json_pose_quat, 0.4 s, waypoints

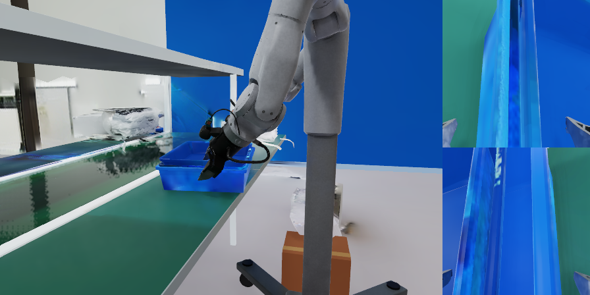R 337 96 59, 54 49 -69, 14 -86 -50, 77. L 283 422 61, 67 -29 -68, 14 -85 50, 69. Camera -31 1240 269, 31 -94 -17, -95 -31 -1
{"right": {"position": [0.337, 0.096, 0.059], "rotation": [0.269, -0.918, 0.008, -0.290], "gripper": 0.077}, "left": {"position": [0.283, 0.422, 0.061], "rotation": [0.219, 0.903, 0.161, 0.334], "gripper": 0.069}}

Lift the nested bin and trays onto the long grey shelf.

{"right": {"position": [0.337, 0.097, 0.059], "rotation": [0.271, -0.917, 0.007, -0.291], "gripper": 0.013}, "left": {"position": [0.283, 0.422, 0.060], "gripper": 0.000}}
